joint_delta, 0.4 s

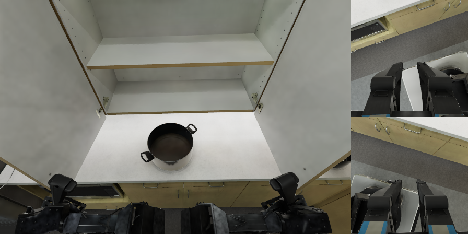R joints -89 -54 51 -152 -103 76, 96 -347 369, 45 15 -88, 30 -95 -1, 22. L joints 88 -54 49 150 -103 -75, 101 354 374, 45 -15 -88, -32 -95 0, 21. Camera -90 -21 1077, 67 1 -74, -1 -100 -3

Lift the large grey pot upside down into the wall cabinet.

R702459560596576666505 L307458561411571338507
